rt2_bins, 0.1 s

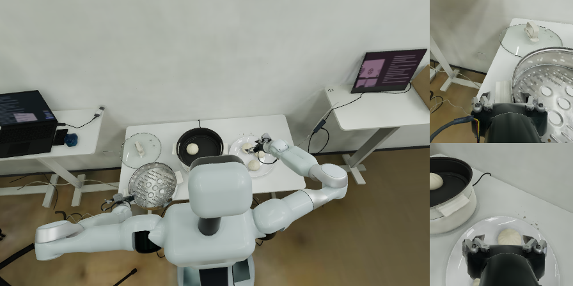R 574 -303 123, 55 38 -75, 57 -82 0, 90. L 358 484 48, 67 17 -72, 25 -97 0, 72. Camera -189 -23 1461, 52 -4 -86, -9 -100 -2

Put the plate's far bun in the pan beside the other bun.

0 128 123 124 128 128 128 1 128 128 128 128 128 128 52
